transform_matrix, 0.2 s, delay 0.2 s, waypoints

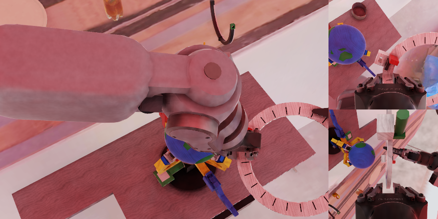R 415 -188 340, 13 94 -32, -38 34 86, 25. L 342 -78 263, 13 -36 -92, -1 -93 37, 24. Camera 99 29 882, 45 8 -89, 18 -98 0
right matrix: -0.914 -0.382 0.134 0.415 -0.005 0.343 0.939 -0.188 -0.405 0.858 -0.315 0.340; gripper: 0.025
left matrix: 0.992 -0.011 0.127 0.342 0.036 -0.930 -0.365 -0.078 0.122 0.366 -0.922 0.263; gripper: 0.024

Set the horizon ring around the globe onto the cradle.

right matrix: -0.919 -0.375 0.124 0.415 -0.009 0.335 0.942 -0.185 -0.395 0.865 -0.311 0.339; gripper: 0.000
left matrix: 0.992 -0.009 0.126 0.342 0.038 -0.931 -0.364 -0.078 0.121 0.365 -0.923 0.262; gripper: 0.000
